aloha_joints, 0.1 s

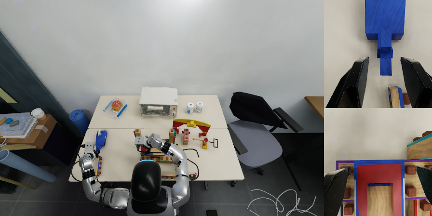R joints -92 -22 55 16 30 61 54, 306 67 94, 2 50 -87, 100 -2 1, 76. L joints -24 64 22 17 -24 60 -34, 314 389 59, 71 2 -71, 2 -100 0, 37. Camera -111 -44 1030, 63 -2 -78, -2 -100 1
[-0.419, 1.115, 0.384, 0.289, -0.410, 1.054, -0.594, 0.45, -1.603, -0.383, 0.963, 0.281, 0.525, 1.066, 0.936, 0.93]

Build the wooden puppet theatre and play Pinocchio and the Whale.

[-0.419, 1.115, 0.384, 0.289, -0.410, 1.054, -0.594, 0.45, -1.581, -0.476, 0.877, 0.163, 0.583, 1.118, 0.931, 0.94]
